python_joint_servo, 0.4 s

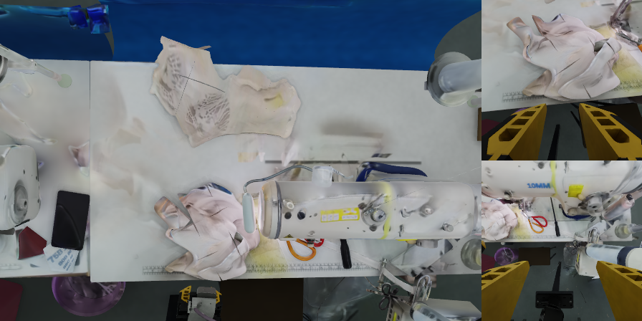R joints -14 76 97 -83 -6 -12, 274 -278 304, 48 0 -88, 0 -100 0, 94. L joints -22 77 37 -13 -11 -14, 320 132 75, 63 -5 -77, -9 -100 0, 45. Camera 677 148 1107, -4 -11 -99, 1 -99 11
right.servo_j([-0.240, 1.330, 1.695, -1.447, -0.108, -0.206])
right.gripper.move(0.094)
left.servo_j([-0.391, 1.343, 0.650, -0.223, -0.189, -0.238])
left.gripper.move(0.045)

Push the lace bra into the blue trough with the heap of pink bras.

left.servo_j([-0.539, 1.381, 0.655, -0.260, -0.372, -0.492])
